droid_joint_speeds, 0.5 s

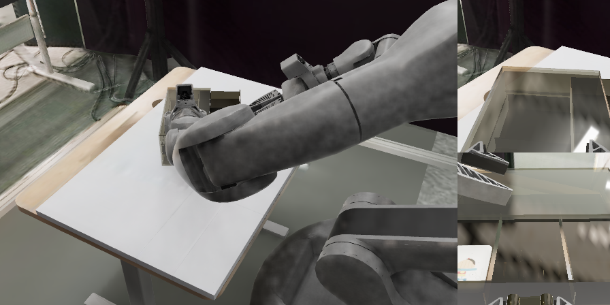R joints -79 -23 6 -126 11 -35 25, 491 -180 86, 75 41 -53, 48 -88 0, 34. L joints -16 42 107 -87 -70 -7 -1, 620 -63 117, 52 -72 -45, -81 -58 0, 71. Camera 56 753 811, 36 -68 -64, -88 -48 1

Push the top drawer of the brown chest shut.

[0.28, 0.02, -0.17, 0.12, -0.03, -0.13, -0.06, 0.77, 0.00, 0.00, 0.00, 0.00, 0.00, 0.00, 0.00, 0.40]
